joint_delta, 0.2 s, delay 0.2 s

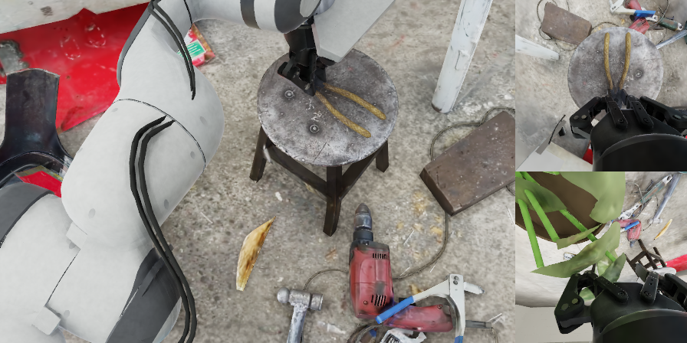R joints -4 -63 -8 -161 -2 126 -9, 346 -355 396, 47 3 -88, -1 100 3, 88. L joints -32 42 21 -59 -25 97 -77, 684 13 292, -8 -18 -98, -90 44 -1, 28. Camera 124 -22 1102, 42 10 -90, 23 -97 0

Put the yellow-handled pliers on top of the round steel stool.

L491483500452498533507472
